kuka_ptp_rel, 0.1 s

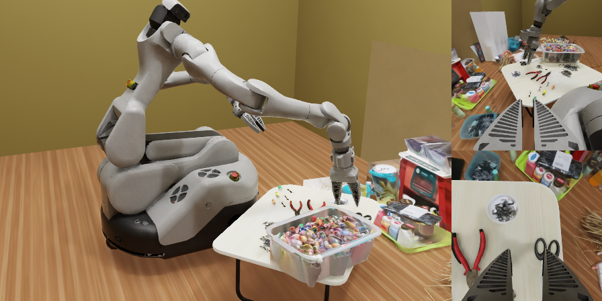R joints -28 -73 -37 -80 23 -40 46, 491 -534 59, 27 7 -96, 60 -79 11, 63. L joints 51 52 20 -131 -27 37 -43, 380 -36 223, 18 -83 -53, -98 -21 0, 21. Base. Head -54 47. Camera -668 -1881 895, 40 85 -34, 90 -43 0

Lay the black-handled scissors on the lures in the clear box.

R: PTP_REL {A1 2.56, A2 2.52, A3 -0.64, A4 6.20, A5 -1.37, A6 2.08, A7 1.39}
R: GRIP(64.0)
L: GRIP(22.0)
